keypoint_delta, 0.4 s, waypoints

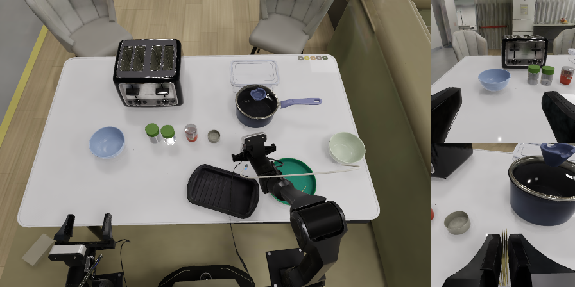R 121 877 456, -24 47 85, 96 -1 27, 5. L -352 790 162, -4 7 100, 100 5 4, 82. Camera 975, 1 89 45, 100 -1 0

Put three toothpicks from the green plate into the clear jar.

R501510494503500500493500498 L500500500505500500496500500
